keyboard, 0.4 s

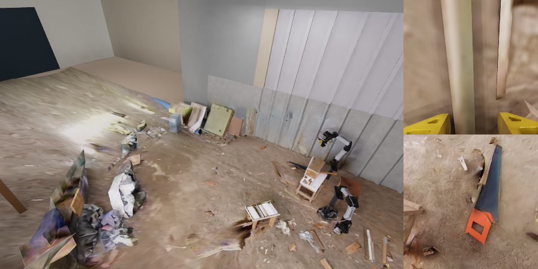R 1761 1784 2260, -42 89 19, 40 0 92, 94. L 1662 2338 1245, 1 100 2, -55 -2 84, 31. Camera 2089, 0 58 81, 100 0 0

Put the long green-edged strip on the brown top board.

L> x1
